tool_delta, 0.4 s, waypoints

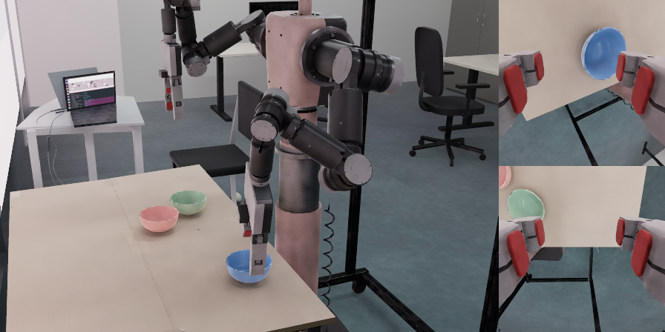R -282 539 2059, 1 100 2, -34 -1 94, 106. L 9 713 1302, -6 92 39, -12 -39 91, 106. Base. Camera 858, 0 34 94, 100 0 0

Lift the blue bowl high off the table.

R500500500500500500500 L494499538492499501499
